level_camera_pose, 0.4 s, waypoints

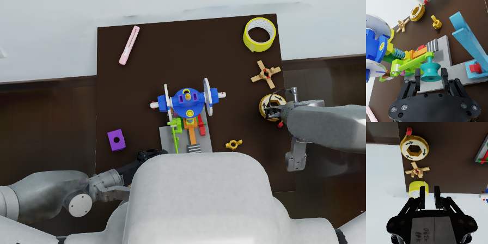R 239 1098 357, -6 92 38, -99 0 -15, 15. L -55 1191 246, 81 39 44, 11 64 -76, 33. Camera 1291, 0 96 28, 100 0 0
R560775339494592538401500485015 L486798311581539544511564424033

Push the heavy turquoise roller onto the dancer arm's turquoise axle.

R560775339494592538401500485014 L489797312581537546510569428019
